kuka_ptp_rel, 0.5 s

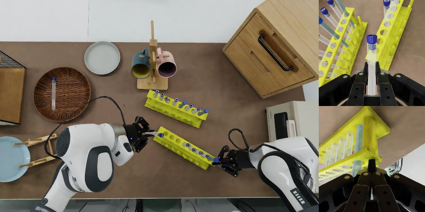R joints 1 -16 0 -150 42 111 50, 342 -224 104, -22 62 -75, -94 -33 1, 0. L joints -11 -5 -17 -132 -52 135 109, 473 53 174, 7 -60 -80, -98 11 -17, 15. Camera 464 36 897, 16 -3 -99, -1 -100 2

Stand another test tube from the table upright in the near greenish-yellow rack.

R: GRIP(0.0)
L: PTP_REL {A1 -1.66, A2 1.19, A3 0.29, A4 -1.48, A5 -25.88, A6 -4.94, A7 13.95}
L: GRIP(0.0)
